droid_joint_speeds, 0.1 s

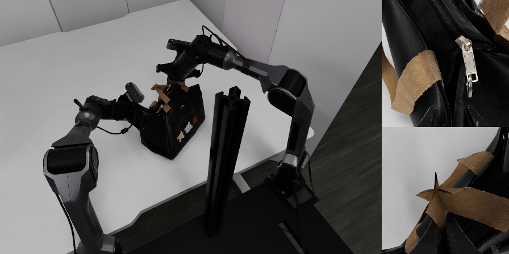R joints 28 101 -97 -6 58 51, 407 -79 266, 50 23 -84, -21 -90 -38, 4. L joints -20 104 -76 -57 48 101, 378 30 177, 18 -73 -66, -98 -12 -13, 17. Camera -274 186 937, 55 -28 -79, -45 -89 0

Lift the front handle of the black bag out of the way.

[-0.01, 0.46, -0.45, 0.04, 0.20, -0.09, 1.00, 0.00, 0.00, 0.00, 0.00, -0.01, 0.00, 1.00]
